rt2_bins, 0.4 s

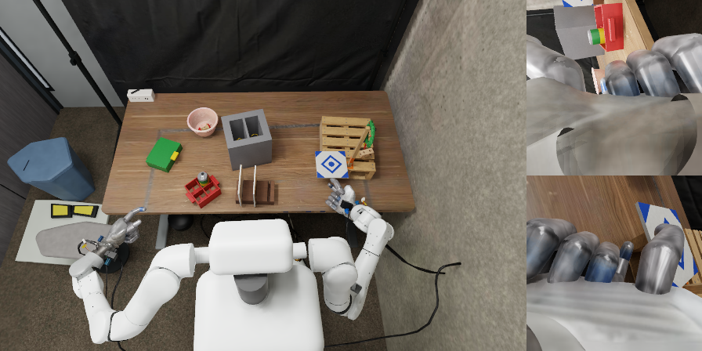R 414 -343 100, 82 57 3, -1 -4 100, 37, tips -48 -146 219, -52 -204 221, -19 -163 137, 2 -167 131, 22 -172 125. L 272 461 130, 23 -97 7, 75 13 -65, 90, tips -54 116 214, -58 225 215, -11 152 136, 10 155 132, 31 158 127. Camera -188 -30 1350, 46 -1 -89, -4 -100 -1

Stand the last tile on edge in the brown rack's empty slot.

0 132 115 126 128 131 112 157 128 128 128 128 128 128 128 128 128 128 128 128 128 128 128 128 128 128 128 128 128 14 128 128 128 128 128 128 128 128 128 128 128 128 128 128 128
